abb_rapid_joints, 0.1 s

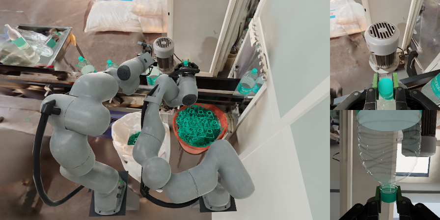R joints -71 -83 86 -134 141 155 114, 622 -165 364, 96 -6 -26, 4 100 -7, 28. L joints -22 9 3 -130 13 197 -11, 668 39 353, 79 -33 -52, -38 -92 1, 26. Camera -183 -24 1182, 50 -1 -86, -3 -100 -1
T_ROB_R: MoveAbsJ [-70.6,-82.9,85.9,-134.4,140.9,155.0,114.4], vmax, fine, tool0;
T_ROB_R: g_MoveTo 28.0;
T_ROB_L: MoveAbsJ [-21.5,8.9,2.9,-129.7,13.0,197.0,-10.6], vmax, fine, tool0;
T_ROB_L: g_MoveTo 25.8;

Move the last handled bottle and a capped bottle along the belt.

T_ROB_R: MoveAbsJ [-69.6,-82.6,85.3,-132.6,142.6,151.8,112.5], vmax, fine, tool0;
T_ROB_R: g_MoveTo 0.4;
T_ROB_L: MoveAbsJ [-16.4,4.7,1.8,-133.8,17.8,196.8,-14.0], vmax, fine, tool0;
T_ROB_L: g_MoveTo 0.0;
